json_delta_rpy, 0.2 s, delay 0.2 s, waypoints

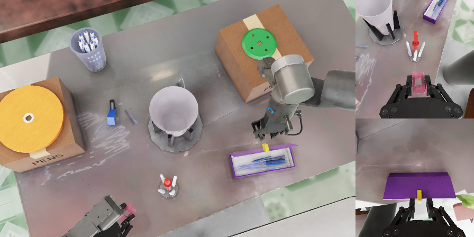R 263 -228 127, -15 2 -99, -15 -99 1, 21. L 188 142 212, 25 -66 -71, -94 -35 -1, 22. Camera 117 51 1045, 27 -9 -96, -32 -95 0

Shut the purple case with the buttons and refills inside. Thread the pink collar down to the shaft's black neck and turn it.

{"right": {"position": {"x": -18.3, "y": 3.7, "z": -22.9}, "rotation": {"roll": 0.2, "pitch": -2.7, "yaw": 0.5}, "grip": 0.27}, "left": {"position": {"x": 0.4, "y": -0.2, "z": 0.0}, "rotation": {"roll": 0.0, "pitch": 0.1, "yaw": 0.1}, "grip": 0.00}}
